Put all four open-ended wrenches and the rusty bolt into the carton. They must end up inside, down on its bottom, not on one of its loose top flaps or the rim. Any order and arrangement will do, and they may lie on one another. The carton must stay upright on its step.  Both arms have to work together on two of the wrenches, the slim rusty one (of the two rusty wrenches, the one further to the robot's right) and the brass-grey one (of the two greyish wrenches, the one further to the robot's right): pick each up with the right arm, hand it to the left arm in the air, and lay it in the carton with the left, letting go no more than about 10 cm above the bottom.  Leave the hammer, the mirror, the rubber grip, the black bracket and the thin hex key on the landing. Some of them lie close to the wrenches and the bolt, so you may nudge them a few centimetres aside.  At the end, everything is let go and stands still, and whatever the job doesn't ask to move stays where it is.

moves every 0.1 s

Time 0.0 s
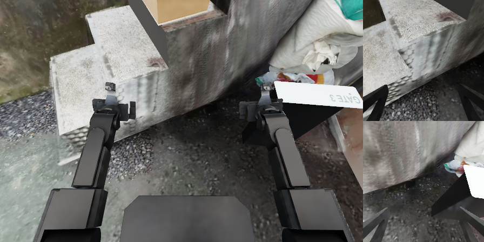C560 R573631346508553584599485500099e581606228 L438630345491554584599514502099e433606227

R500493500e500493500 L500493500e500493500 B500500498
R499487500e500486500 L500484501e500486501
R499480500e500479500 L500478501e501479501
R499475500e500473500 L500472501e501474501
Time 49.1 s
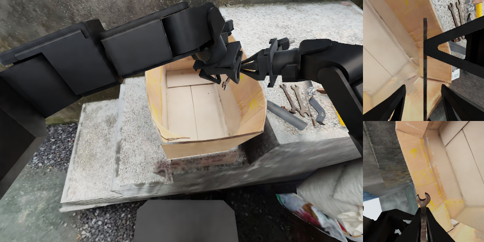C560 R539581342424549543541587474007e619574263 L533583330553585498576451457050e436547309

R501493499 L504502499
R502493500 L504502500
R503493500 L504502499
R503493500 L503502499
R503493500 L503502499
R503493500 L503502499
R503493500 L503502499
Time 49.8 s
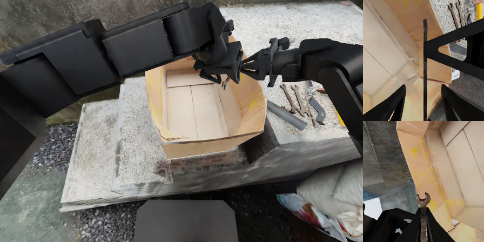C560 R539580342424548544541588475007e618574263 L534583330553585498576451457050e437547309

R502495500 L503502499
R502497500 L503502499
R501499500 L502501499
R502499500
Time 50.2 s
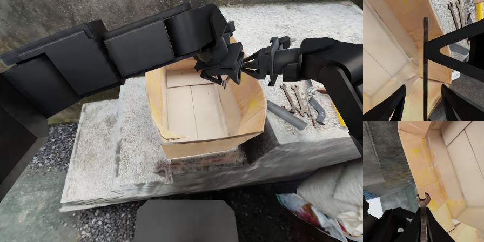C560 R539580342424548544541588475007e618574263 L534584330553585498576452457050e437547309

R502498500
R502498500
R502498500
R502498500
R501498500
R502499500
R502499500
R502499500
R502498501
R501498501
R502498501 L502499499500500501460
R501498501 L503498499500500501460
R501498501 L503497499500500500465
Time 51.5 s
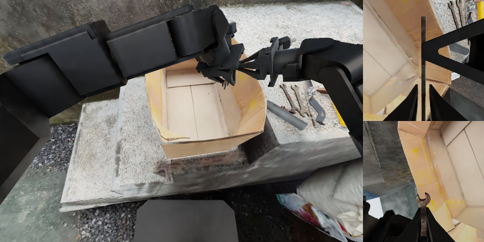C560 R539580342424548544541588475007e618574263 L535584329552585498577452457010e438547309

R501498501 L500496501500500500485
L500496501
R501498501 L500496501
L500496501
L500496501
L500496501
L500497500
L500498500
hold
hold
L500498500
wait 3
R501499500500500499528
R501500500500500499528
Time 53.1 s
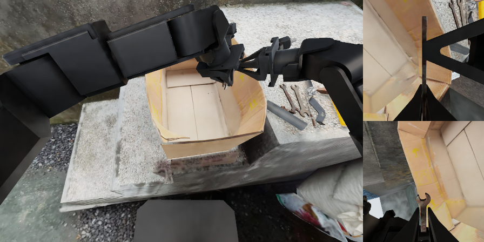C560 R539580342424548544541588475021e619574263 L535584329552585497577452457004e438547309

R500500500500500500522
hold
hold
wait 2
R508495495499499499500
